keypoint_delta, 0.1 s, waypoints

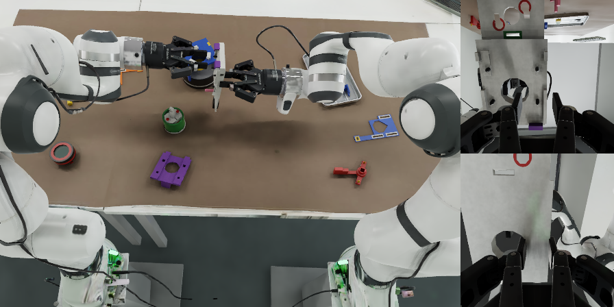R -4 811 634, -99 -13 -4, 4 1 -100, 30. L -62 804 699, 99 15 4, -4 0 100, 42. Camera 1031, 2 90 44, 100 -2 0

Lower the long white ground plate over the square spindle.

R500500500501500471499499531 L508499500500501497500501506
